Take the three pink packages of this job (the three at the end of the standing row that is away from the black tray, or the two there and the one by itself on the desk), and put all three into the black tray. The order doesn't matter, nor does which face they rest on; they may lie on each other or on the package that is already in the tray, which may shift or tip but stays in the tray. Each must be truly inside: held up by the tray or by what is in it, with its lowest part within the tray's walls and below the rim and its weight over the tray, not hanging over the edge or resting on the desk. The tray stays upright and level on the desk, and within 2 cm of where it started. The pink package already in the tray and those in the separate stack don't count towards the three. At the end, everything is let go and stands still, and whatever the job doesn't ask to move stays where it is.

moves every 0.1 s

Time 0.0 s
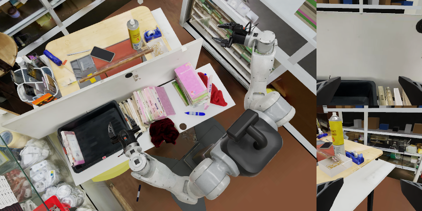C573 R579764436414528542543498590080e633786343 L451764314455527585588498547080e539789230

L511506500500501495494
L522512501501502491494
L538521501501504485486
L549528500501506479488
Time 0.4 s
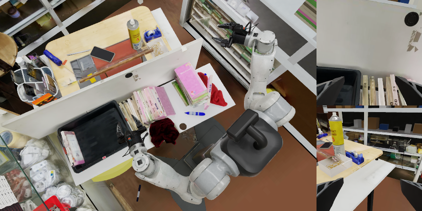C573 R579764436414528542543498590080e633786343 L462770315464532588588482543068e545789228

L553530500501506478483
L552532499500505478488
L556537500498507477483
L556538500499507478488
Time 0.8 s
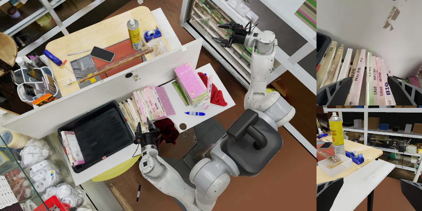C573 R579764436414528542543498590080e633786343 L484782316484539591581453535046e552783213

L554538499495508481488
L553537500491510484493e493478466
L549536500490510487492e485480470
L546535500491510487495
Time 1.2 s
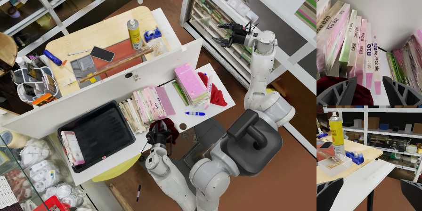C573 R579764436414528542543498590080e633786343 L504796316505549587573439531034e551776202

L534527499493507490495
L523519499495505493500e488491490
L512509500498503497500e490493492
L504505499
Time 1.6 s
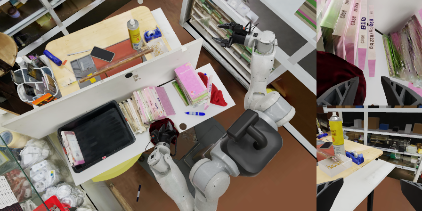C573 R579764436414528542543498590080e633786343 L512802316514553584570435529031e548774199

hold
hold
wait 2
L502506509
L505510519
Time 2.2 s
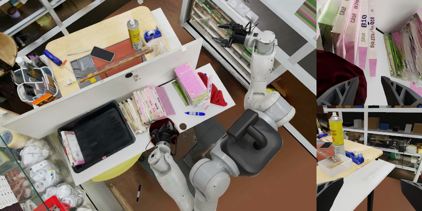C573 R579764436414528542543498590080e633786343 L513803317514554583570435530031e548774200

L506511525500501499500
L506511526e475505509
L503508521e472499503
L502506514
